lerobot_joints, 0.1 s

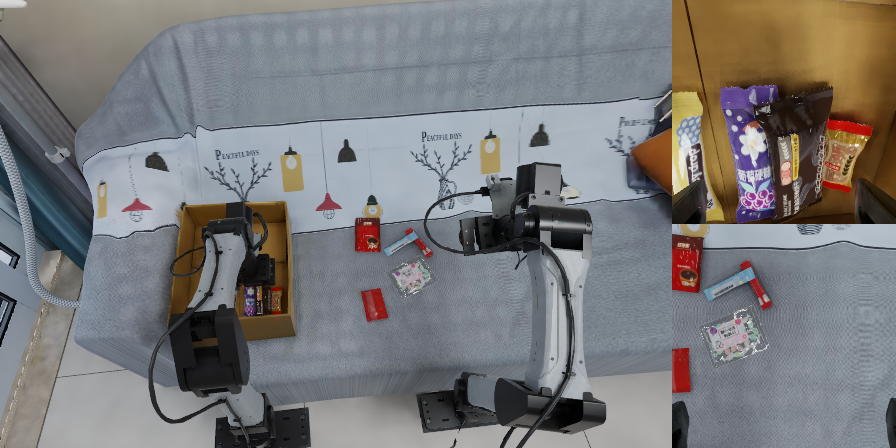R joints -13 77 98 -84 -7 -12, 273 -271 303, 48 1 -88, 2 -100 -1, 98. L joints -1 99 78 -69 -1 0, 313 231 101, 1 1 -100, -1 -100 -1, 74. Camera -89 48 985, 53 -3 -85, -10 -99 -3
{"right_j1.pos": -12.6, "right_j2.pos": 76.6, "right_j3.pos": 98.2, "right_j4.pos": -84.1, "right_j5.pos": -6.9, "right_j6.pos": -11.9, "right_grip.pos": 100, "left_j1.pos": -0.6, "left_j2.pos": 98.8, "left_j3.pos": 78.2, "left_j4.pos": -68.9, "left_j5.pos": -1.0, "left_j6.pos": -0.1, "left_grip.pos": 75}

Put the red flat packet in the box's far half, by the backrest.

{"right_j1.pos": -12.6, "right_j2.pos": 76.6, "right_j3.pos": 98.2, "right_j4.pos": -84.1, "right_j5.pos": -6.9, "right_j6.pos": -11.9, "right_grip.pos": 100, "left_j1.pos": -3.5, "left_j2.pos": 96.3, "left_j3.pos": 91.6, "left_j4.pos": -84.2, "left_j5.pos": -0.7, "left_j6.pos": -4.1, "left_grip.pos": 75}
